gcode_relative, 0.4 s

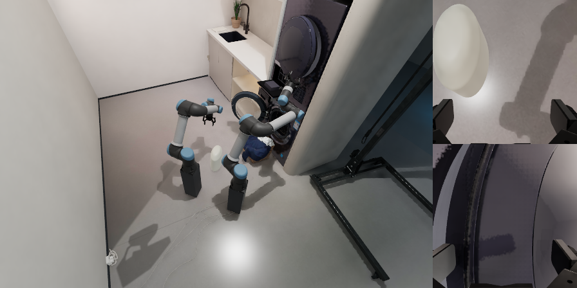R 748 -446 1182, 93 -13 33, -5 86 50, 85. L 580 300 499, -40 -7 -91, -17 99 0, 85. Camera -968 -424 2073, 62 25 -74, 38 -93 0

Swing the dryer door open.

T1 G91 G1 X-5.9 Y6.9 Z-0.2 A-0.1 B-0.2 C-1.4 S84.9
T2 G91 G1 X0.0 Y0.0 Z0.0 A0.0 B0.0 C0.0 S85.0
